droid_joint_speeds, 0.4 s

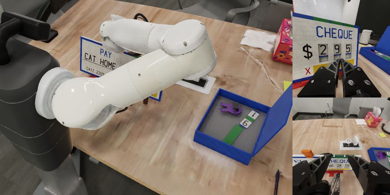R joints -143 46 143 -128 148 -1 -63, 449 -123 272, 68 0 -73, 0 -100 0, 45. L joints 49 -70 10 -102 -51 -15 68, 399 -119 114, 90 -38 -20, -37 -92 11, 0. Camera -346 -552 1009, 59 31 -74, 47 -88 0

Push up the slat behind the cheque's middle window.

[-0.02, 0.01, -0.01, 0.01, -0.01, -0.01, 0.01, 0.45, -0.02, 0.00, -0.03, 0.08, -0.05, -0.03, -0.09, 1.00]
